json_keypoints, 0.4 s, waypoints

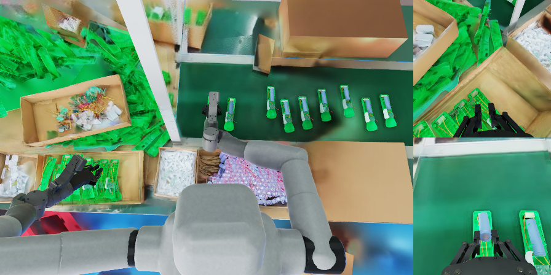R 577 25 49, 82 -2 -57, -2 -100 0, 17. L 246 447 177, 59 -41 -70, -58 -82 0, 12. Camera 62 32 1210, 29 1 -96, 3 -100 0
{"right": {"points": [478.3, 26.5, 117.9, 576.9, 43.2, 49.2, 576.3, 6.2, 49.2]}, "left": {"points": [175.6, 496.6, 260.0, 237.0, 434.0, 176.5, 255.4, 460.0, 176.6]}}

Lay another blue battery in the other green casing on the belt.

{"right": {"points": [473.2, 27.7, 98.8, 571.4, 42.9, 29.6, 571.0, 10.1, 29.7]}, "left": {"points": [175.9, 496.7, 260.1, 237.1, 434.1, 176.5, 255.4, 459.9, 176.5]}}
